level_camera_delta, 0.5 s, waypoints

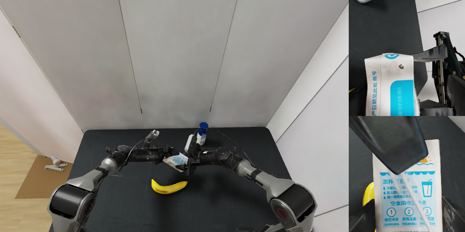R 34 764 376, -74 63 25, 33 1 95, 62. L -5 735 388, 88 43 22, 46 -87 -14, 81. Camera 948, 1 76 64, 100 -1 0

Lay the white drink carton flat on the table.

R548516508498507492460 L442487493511503509518
